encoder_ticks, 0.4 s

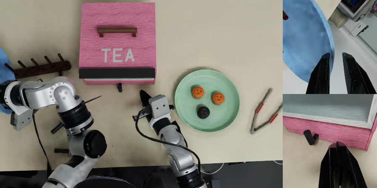R joints -13 -20 16 -14 30 28 -2, 342 -47 48, 84 46 -28, 44 -89 -14, 0. L joints -80 -12 48 9 -43 -79 41, 290 324 188, 13 89 -44, -62 42 67, 15. Camera 93 -53 930, 27 1 -96, 4 -100 0
1899,1820,2234,1893,2386,2371,2021,0,1139,1911,2597,2153,1560,1152,2512,15

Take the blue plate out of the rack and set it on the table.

1899,1820,2234,1893,2386,2371,2021,0,1125,1917,2651,2144,1498,1205,2451,0
